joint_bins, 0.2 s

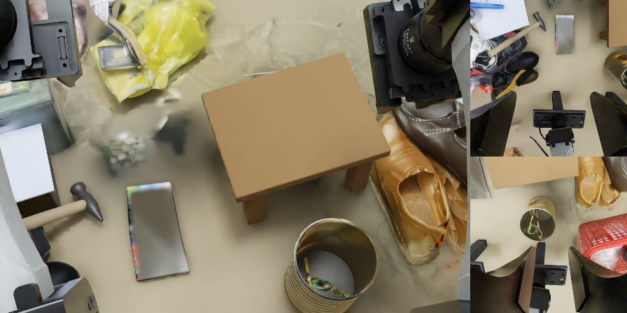R joints -10 77 89 -77 -6 -12, 254 -188 452, 42 3 -91, 5 -100 -1, 39. L joints 12 86 111 -87 6 9, 278 198 511, 47 -1 -88, 3 -100 2, 87. Camera -92 26 996, 47 -5 -88, -10 -99 0

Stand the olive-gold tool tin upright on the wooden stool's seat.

127 122 108 137 129 126 112 128 128 128 128 128 128 255
